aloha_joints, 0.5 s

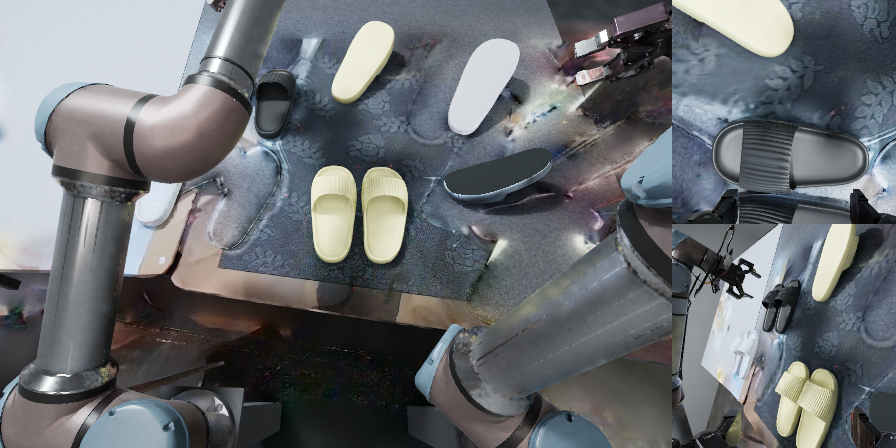R joints 48 -72 75 -53 -47 -248, 561 -363 352, 9 82 -56, 24 -57 -79, 87. L joints 78 -29 19 -76 -92 -102, 844 221 176, -9 0 -100, -100 0 9, 87. Camera 67 13 760, 44 2 -90, 2 -100 -1
[1.353, -0.505, 0.339, -1.319, -1.601, -1.782, 1.00, 0.840, -1.259, 1.306, -0.922, -0.825, -4.327, 1.00]

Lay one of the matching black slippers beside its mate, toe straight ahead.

[1.353, -0.505, 0.333, -1.315, -1.601, -1.782, 1.00, 0.840, -1.259, 1.306, -0.922, -0.825, -4.327, 1.00]
